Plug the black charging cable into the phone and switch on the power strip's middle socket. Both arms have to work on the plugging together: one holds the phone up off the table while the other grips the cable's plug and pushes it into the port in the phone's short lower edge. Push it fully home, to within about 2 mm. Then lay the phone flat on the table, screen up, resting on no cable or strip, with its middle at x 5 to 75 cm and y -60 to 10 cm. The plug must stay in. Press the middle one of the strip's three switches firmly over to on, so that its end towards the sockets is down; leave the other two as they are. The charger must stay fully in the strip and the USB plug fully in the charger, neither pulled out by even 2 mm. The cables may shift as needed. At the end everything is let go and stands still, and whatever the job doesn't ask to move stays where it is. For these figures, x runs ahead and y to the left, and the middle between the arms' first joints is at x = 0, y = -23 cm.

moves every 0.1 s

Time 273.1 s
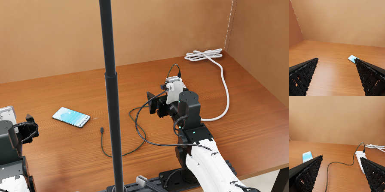C537 R515658467464501593593503536088 L398660434471511595595493530088

R498501500 L501502503498499498500
R496503499498501500500 L503503506496498496500
R492506499496501499500 L506504512492496492500
R491508499495503498500 L507500516490492489500
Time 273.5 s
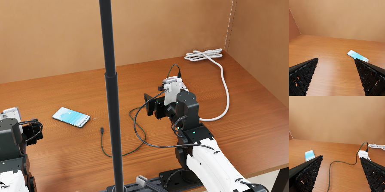C537 R513659467461503592592503539088 L400666436473521594595493529088

R488511500493506498500 L505492520490489487500
R486511500492508498500 L502486522491485486500
R486512501491511497494 L501486524492483485500
R489510502491514498494 L503488525492484484500
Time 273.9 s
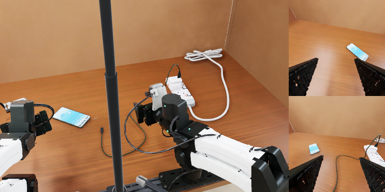C537 R502669463459518590591501541084 L405671443471549582591488540088

R488506503491515499493 L505490526492484483500
R487499504492516501495 L508490528492485483500
R484496504493515502493 L510488530493486482500
R481496503494514504495 L511490531493486482500
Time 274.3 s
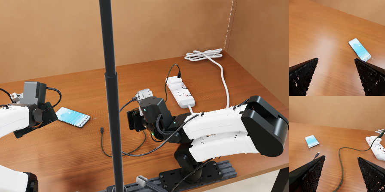C537 R496677462469534589594496534075 L407675449469570565583486554088

R478496503494513505494 L514492533492487482500
R475496502493512505495 L517494534492488481500
R473497502493512505493 L519495534491489481500
R470498501493511506495 L520496534491489481500
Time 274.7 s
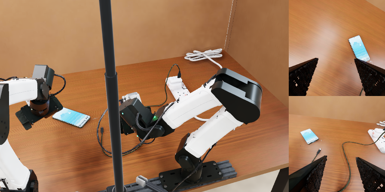C537 R489683460479547586596493527067 L411678457475585546573486567088

R469499501493510507493 L520497535491489481500
R467501500492510507495 L519498535491488481500
R466502500492509506494 L519499535490488481500
R464503499492509506495 L518500535489488481500
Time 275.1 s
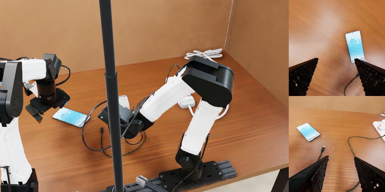C537 R482688459486556582597492522059 L417680464485595529566488574088

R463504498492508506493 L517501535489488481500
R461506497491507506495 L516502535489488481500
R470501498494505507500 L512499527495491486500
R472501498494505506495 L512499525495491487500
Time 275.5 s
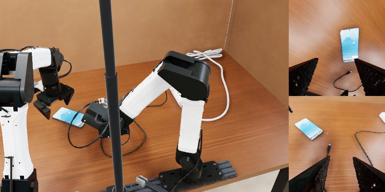C537 R474693457493565576599493515052 L422683473500599510556492583088

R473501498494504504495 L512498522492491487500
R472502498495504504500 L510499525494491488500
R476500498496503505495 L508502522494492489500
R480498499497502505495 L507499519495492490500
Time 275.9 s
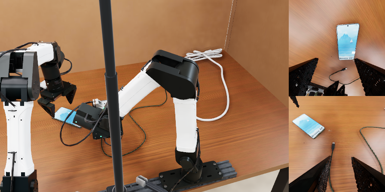C537 R469695456496570571599493512045 L424685477509600498550497586088

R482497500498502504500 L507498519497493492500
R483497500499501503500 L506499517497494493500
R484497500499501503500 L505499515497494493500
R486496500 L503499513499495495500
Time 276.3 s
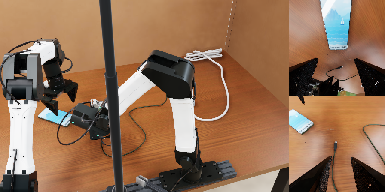C537 R467696456497572569599494511044 L426686481515599493547499588088

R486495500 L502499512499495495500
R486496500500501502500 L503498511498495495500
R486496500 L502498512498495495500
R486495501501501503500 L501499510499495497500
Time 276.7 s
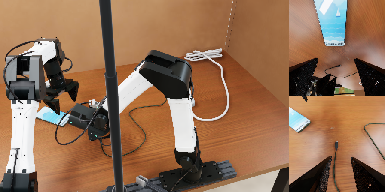C537 R466697456498573568599493511044 L427686482519598490546500589088

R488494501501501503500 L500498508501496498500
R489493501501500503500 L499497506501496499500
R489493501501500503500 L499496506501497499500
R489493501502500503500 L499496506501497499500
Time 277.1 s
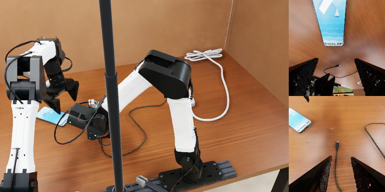C537 R465697456497573568599495510044 L428686484520597490544500590088

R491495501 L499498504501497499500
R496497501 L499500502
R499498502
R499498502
